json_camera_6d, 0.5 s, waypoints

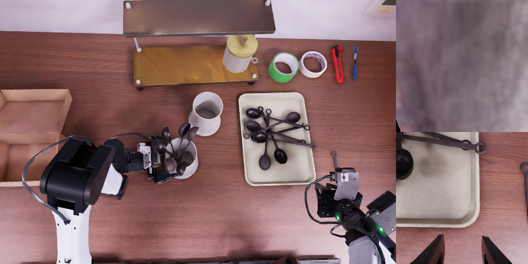R 349 154 784, -9 -36 93, 100 -1 9, 33. L -58 79 824, 99 -6 12, 9 96 -28, 84. Camera 864, 5 -29 -96
{"right": {"position": [0.349, 0.154, 0.784], "rotation": [0.021, -0.932, -0.361, 0.996, -0.012, 0.089], "gripper": 0.033}, "left": {"position": [-0.058, 0.079, 0.824], "rotation": [0.099, -0.290, -0.952, 0.087, 0.955, -0.282], "gripper": 0.084}}

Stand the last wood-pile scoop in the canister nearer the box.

{"right": {"position": [0.441, 0.167, 0.799], "rotation": [0.035, -0.952, -0.303, 0.998, 0.020, 0.052], "gripper": 0.032}, "left": {"position": [-0.059, 0.077, 0.823], "rotation": [0.104, -0.298, -0.949, 0.096, 0.953, -0.288], "gripper": 0.070}}
